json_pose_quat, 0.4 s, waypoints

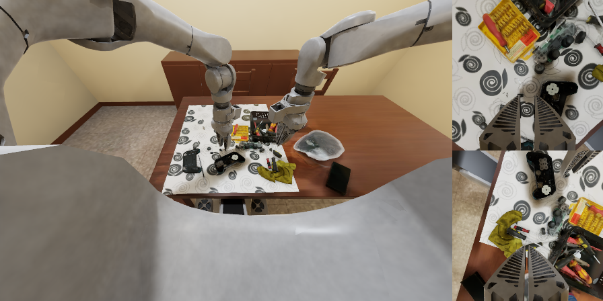R 167 -211 124, 0 0 -100, 94 34 0, 4. L 215 44 50, 0 0 -100, -74 -67 0, 33. Base. Head 0 51. Camera -238 25 560, 64 1 -77, 0 -100 -1
{"right": {"position": [0.167, -0.211, 0.124], "rotation": [0.001, -0.575, -0.818, 0.000], "gripper": 0.004}, "left": {"position": [0.215, 0.044, 0.050], "rotation": [0.002, -0.913, 0.408, 0.001], "gripper": 0.033}, "base": [0.000, 0.000, 0.000], "head": [0.000, 0.885]}

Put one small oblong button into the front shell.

{"right": {"gripper": 0.005}, "left": {"position": [0.226, 0.061, 0.032], "rotation": [0.000, -0.926, 0.378, 0.001], "gripper": 0.032}, "head": [0.000, 0.884]}
